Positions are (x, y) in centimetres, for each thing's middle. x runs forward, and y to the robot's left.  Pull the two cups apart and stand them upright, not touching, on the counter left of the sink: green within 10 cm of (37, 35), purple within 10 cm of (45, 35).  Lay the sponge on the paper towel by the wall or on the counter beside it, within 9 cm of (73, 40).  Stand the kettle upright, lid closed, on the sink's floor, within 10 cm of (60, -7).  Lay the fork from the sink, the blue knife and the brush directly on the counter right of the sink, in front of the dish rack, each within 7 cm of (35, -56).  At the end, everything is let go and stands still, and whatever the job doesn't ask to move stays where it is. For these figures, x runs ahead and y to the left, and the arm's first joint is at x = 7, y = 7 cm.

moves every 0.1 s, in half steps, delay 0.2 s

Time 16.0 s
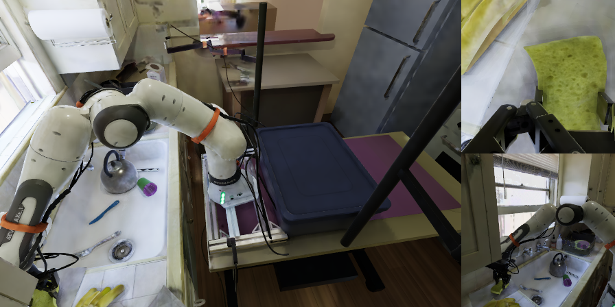C544 R355711301514595474410502456057e428583373

R488514489
R491508494
R493504497
R496498500
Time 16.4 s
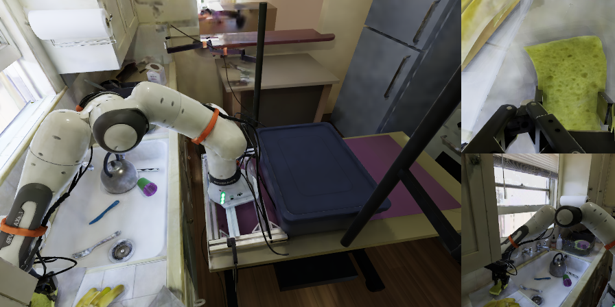C544 R353713299514596474410501457057e428586372

R498496501
R501496502
R503496501
R504498502
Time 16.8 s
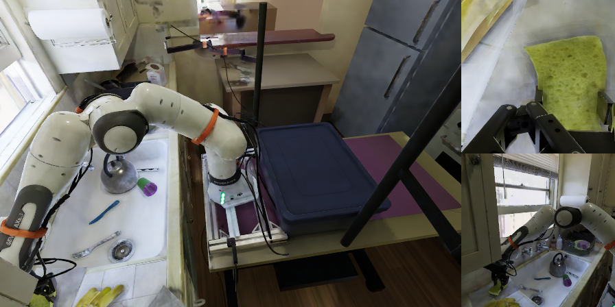C544 R352714299513596474409500458057e427586371

R504498502
R504498502
R504498502
R504498502
R504498502
R504498502
R504498502
R504498502
R504498502
R504496502
R503496501
R503496501
R501496502500498500532
R500496500500498500532
R500498500500498500532
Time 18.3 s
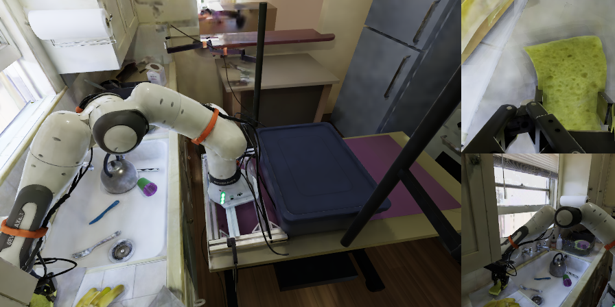C544 R353714299513596474409500458057e427586371

R500500500500498500524
R501502502500498500516
R503502501500498500508
hold
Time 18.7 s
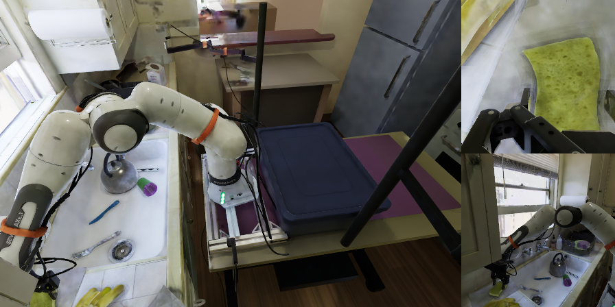C544 R353713299512596474409500458084e428586372

hold
hold
hold
R501476509
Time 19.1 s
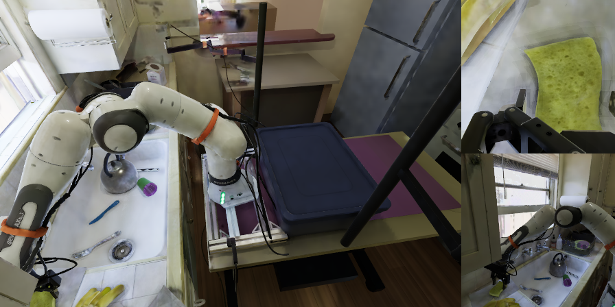C544 R353713299513596474410500457088e428586372

R503450519
R512436542499496498500
R522430564501494497500
R536442586502492496500
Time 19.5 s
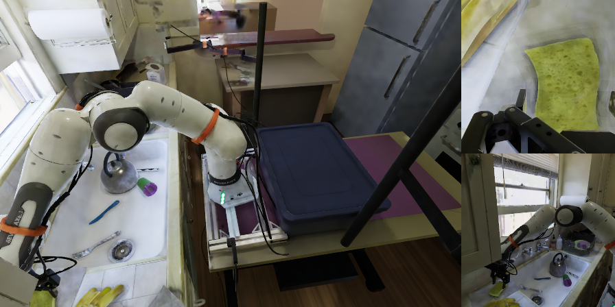C544 R353711300512596474410499457088e428584372

R548456598504490495500
R555468598506490494500
R559480597506490494500
R560486595504488495500
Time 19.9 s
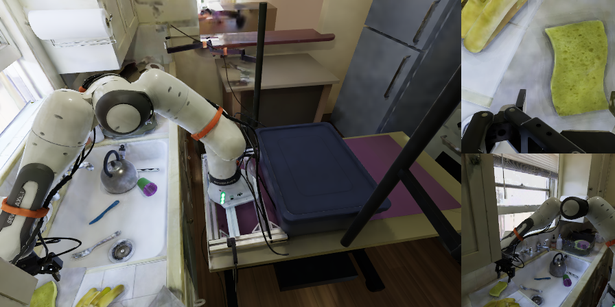C544 R355703310512596475412499453088e432574377

R558490596504488495500
R543492572503492498500
R539496572502492499500
R537498573503492501500
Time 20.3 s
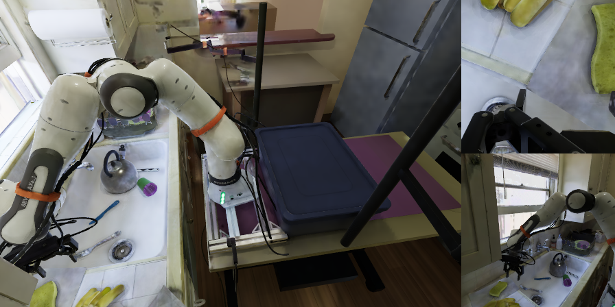C544 R363702323516596479415503448088e436567382

R538502582504490502500
R529500567502494503500
R528500570502494503500
R528498574502492503500
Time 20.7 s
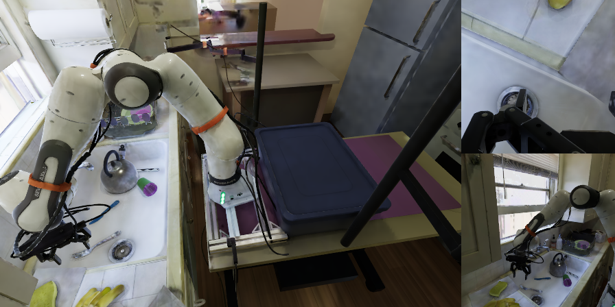C544 R369702334518597482418505444088e439562386

R532500584504490502500
R522498569504494502500
R520498573504494502500
R519498575503494505500
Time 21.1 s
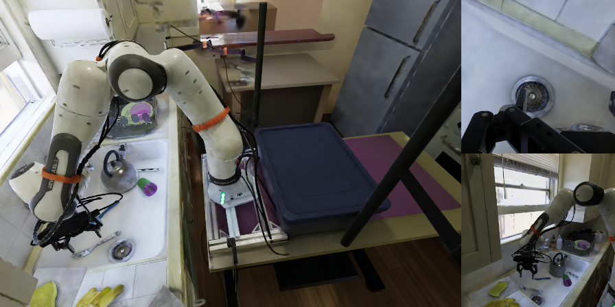C544 R375704345519597485420506440088e442559389

R523500585503492505500
R518500569503494505500
R516498573503494505500
R513498577503494505500
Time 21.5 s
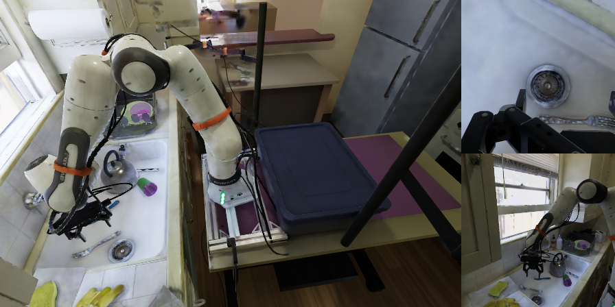C544 R379704356518597487422507438088e445556392

R515500587504494507500
R510498572503494505500
R508498576503496505500
R504498578504496507500
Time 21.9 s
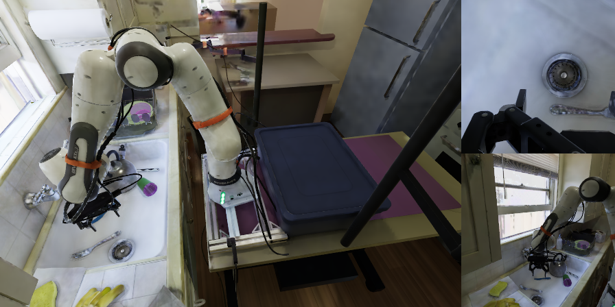C544 R383705367518598490424507435088e447553394

R503500591505494508500
R500498571504496507500
R499500577504496507500
R496502579504496507500
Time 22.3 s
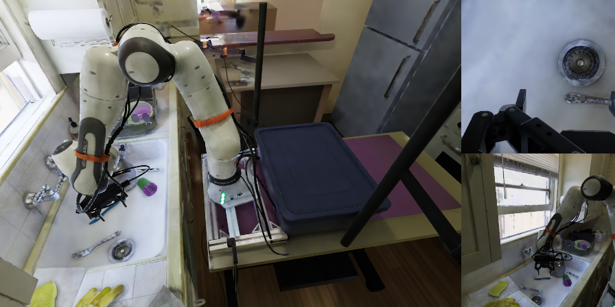C544 R386706378516598493426508433088e449552397

R496506590504494507500
R492504574504496507500
R490508577504496507500
R489510580504496507500
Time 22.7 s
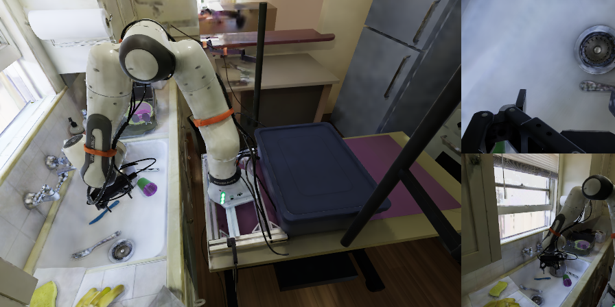C544 R388708390515599496427508432088e450551400

R489514590505494508500
R486512575504496507500
R484516579506494506500
R482522583506494506500
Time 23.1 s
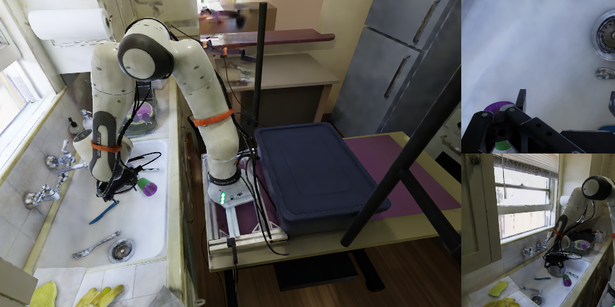C544 R389709401512599499429508430088e450551402

R478528592507492507500
R480528577506494506500
R478536581506494506500
R475540584506492506500
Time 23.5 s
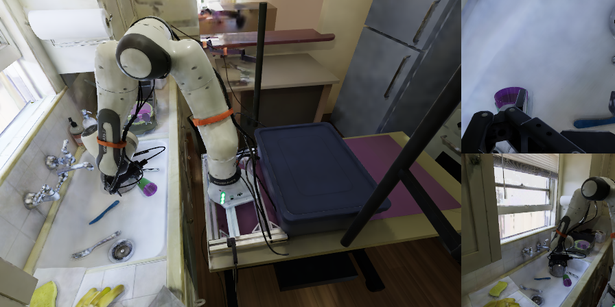C544 R389711412510599502431508428088e449551405

R472544594506492506500
R474538578505494504500
R470544583505492504500
R465550584506492506500
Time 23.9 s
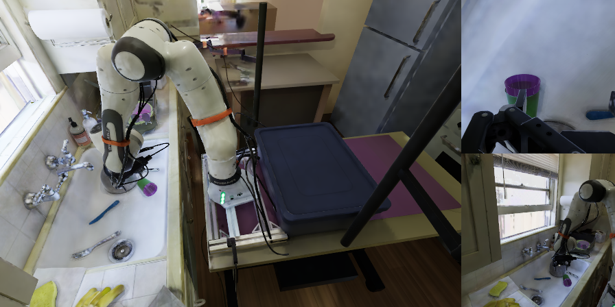C544 R389714423508600504433508426088e446554407

R462558593507490507500
R467552578506492506500
R468560577505492504500
R469564570505492504500
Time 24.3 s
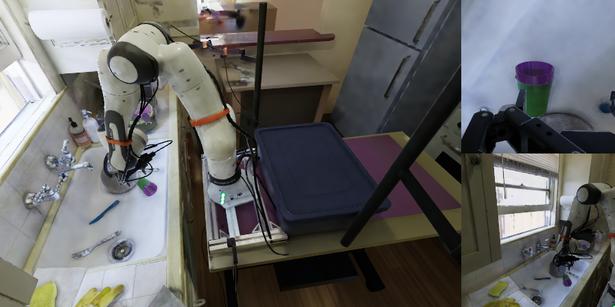C544 R388719433505600507436508424088e441557411

R467566568505492504500
R468562558505494504500
R471560547502496503500
R471556537
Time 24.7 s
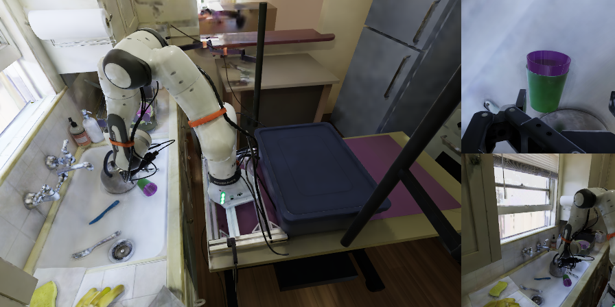C544 R388725441504600509438509422088e436562414

R472550530502496503500
R471546525
R473542522
R473538522
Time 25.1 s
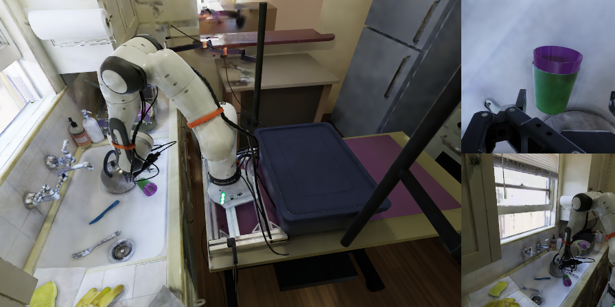C544 R387731445503599510439510421088e432567416

R475538523499496503500
R475536523
R476534522
R477528519
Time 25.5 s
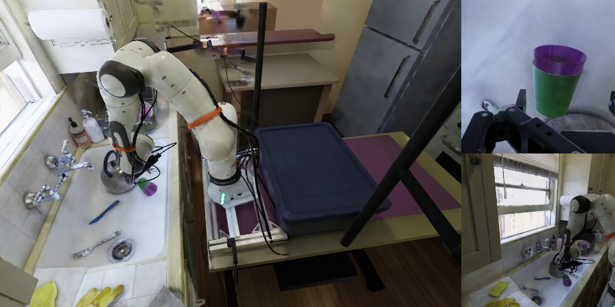C544 R387734446503599510440510420088e430570417

R476524515
R475520513
R475518513
R475518513
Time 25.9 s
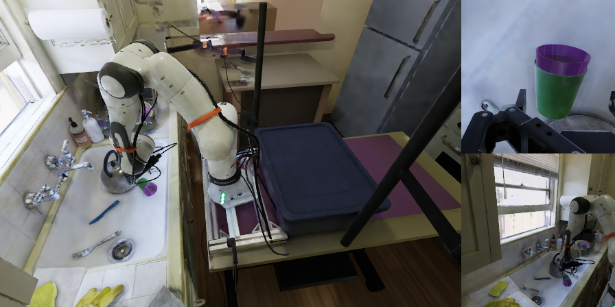C544 R387735447503599510441510420088e429571418

R480516513
R488514510
R494510506
R498504501
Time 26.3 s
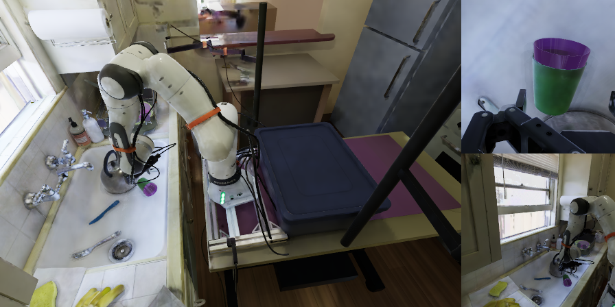C544 R384737448502600510441509420088e428573419

hold
R502494496
R502494496
R503494498
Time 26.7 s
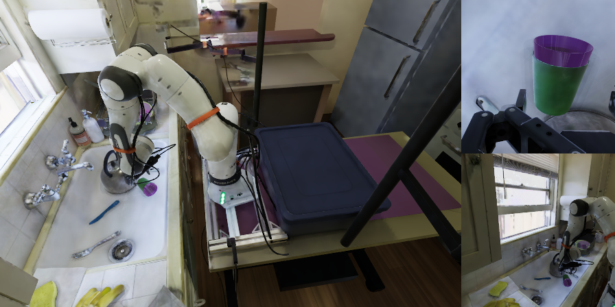C544 R384738449502600510441509420088e427574420

R503494498
R503494498
R503494498
R503494498
R503494498
R503494498
R503494498
R503494498
R502496499
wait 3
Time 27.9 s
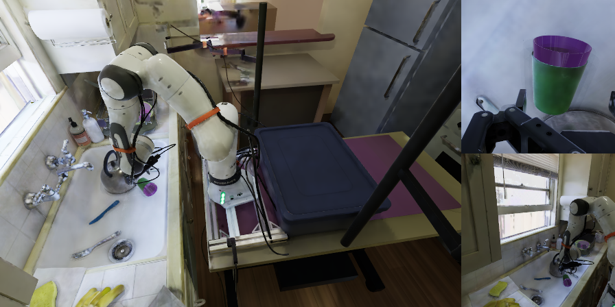C544 R384738448501600509441508420088e427574420

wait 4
R503528505500506500500
R508556509500510500500
R506578510500512500500
R503590512501512502500
R494590513501512502500
R489572512499510503500
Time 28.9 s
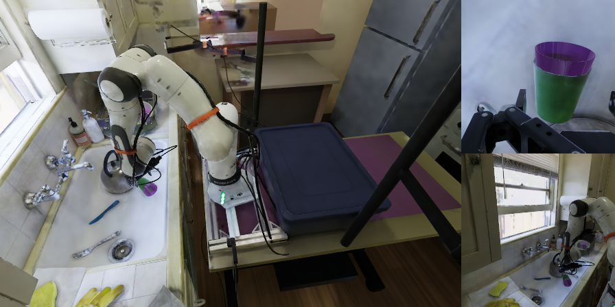C544 R386741448503600509439509421088e426576420

R486562511500508504500
R484552508500508504500
R485548507500508504500
R485546507498506504500
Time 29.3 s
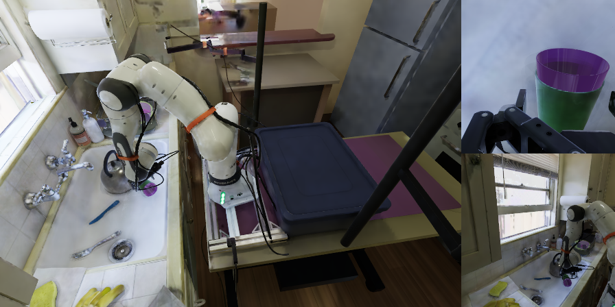C544 R387749449504599510438510422088e422583421

R487544506498506504500
R486544504498506504500
R488544503498506504500
R488542503498506504500
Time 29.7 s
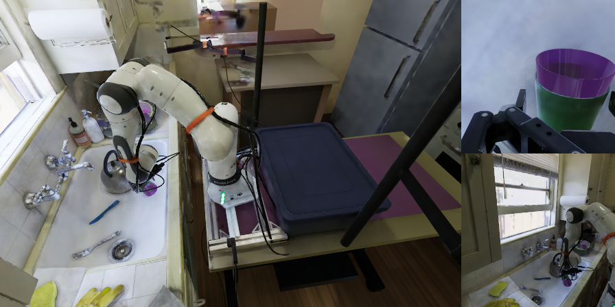C544 R387753450504599511437511423088e420587421

R487536501498506504500
R488530500498506504500
R488526500499508506500
R488524500499508506500
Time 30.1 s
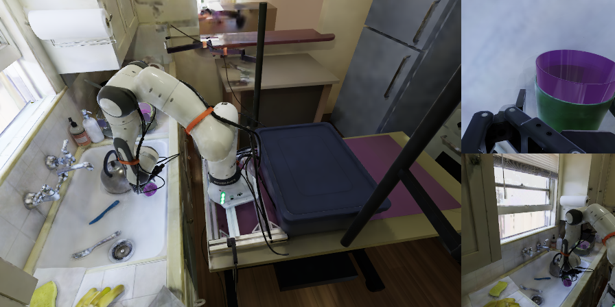C544 R387755450504599511438511423088e419589422

R490522499498506504500
R490522499498506504500
R490520499498504504500
R494516502
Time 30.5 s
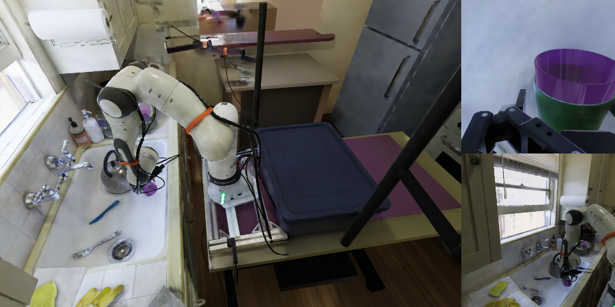C544 R386756450503599511437510423088e419590422

R497510502
hold
hold
R499494498
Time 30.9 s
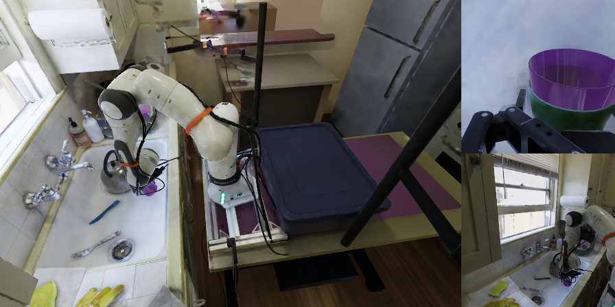C544 R385759450502599510435509425088e418593423

R501494497
R502494499
R502494499
R502494499
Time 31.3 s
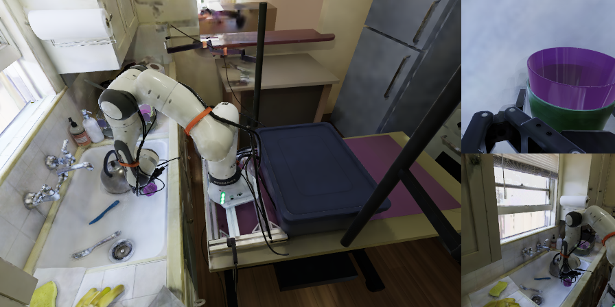C544 R385759450502600510435509425088e418593423

R502494499
R502494499
R502494499
R502494499
R503494498
R504496500
R506496498
R506498498
R504498500
hold
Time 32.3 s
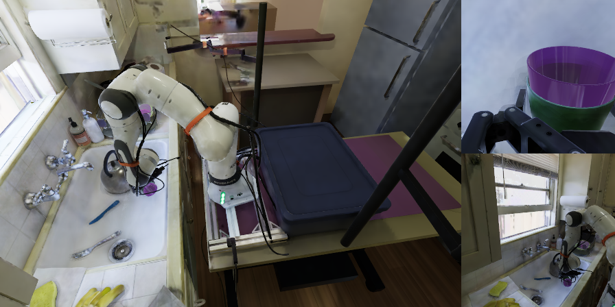C544 R385759450502600510435509424088e418593423

hold
R500500500500500500460
R500500500500500500460
R500500500500500500460
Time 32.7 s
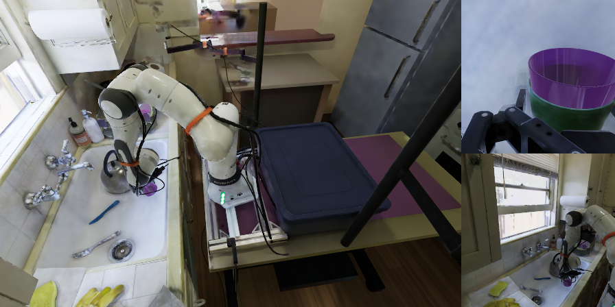C544 R385758450502600510435509424087e418592423

R500500500500500500460
R500500500500500500460
R500500500500500500460
R502458492498502497460
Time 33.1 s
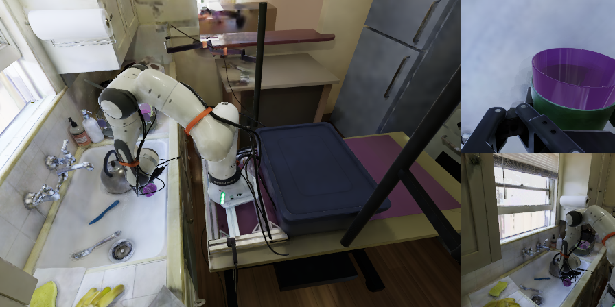C544 R385758450502600510435509424072e418592423

R505418482496502493490
R514380458492504488490
R521354437488504484490
R534348412483502480490
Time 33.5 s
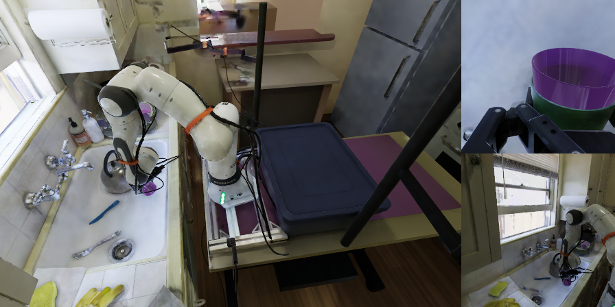C544 R385754449503600509435509425072e420588423

R543354397479502478490
R553366386478502476490
R556378384478502476490
R559390380477500475490
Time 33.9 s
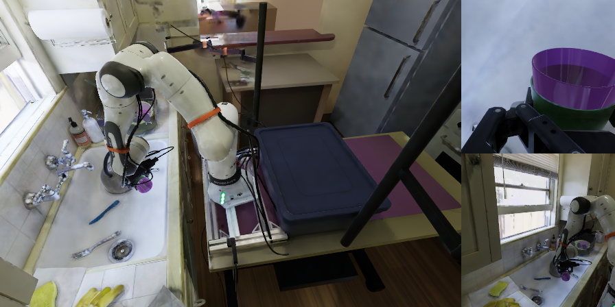C544 R388735437513599501435509425072e430570419

R558398378477500475490
R549414391478500476490
R541428405480500480490
R537440417482500483490
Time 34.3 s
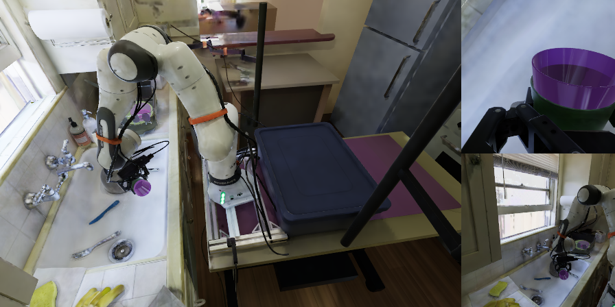C544 R396719418526596489436508423072e441558415

R526458443487500487490
R526464443489500486490
R527466438488500484490
R528464425484500482490
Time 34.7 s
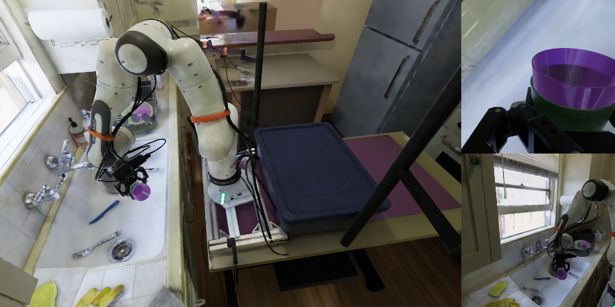C544 R402711405534592480437506422072e447553412

R518468439487500487490
R516470435486498485490
R518472432487498483490
R523474421484496479490
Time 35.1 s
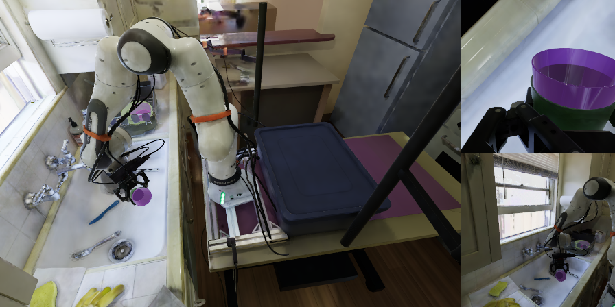C544 R407707395541587474439505421072e448552411

R511480436488498484490
R512486433487498483490
R513490428485496481490
R517494418482496479490
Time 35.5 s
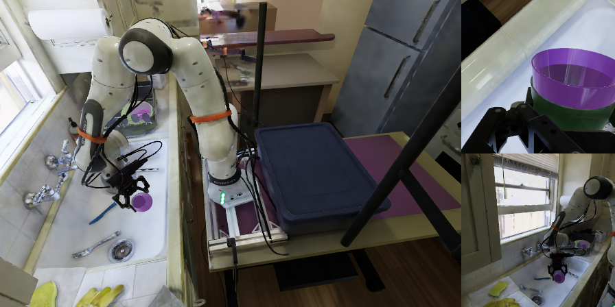C544 R413703384549581469441505419072e449551409

R509500433485496481490
R510504430484498479490
R512504426485498476490
R515502415482498476490
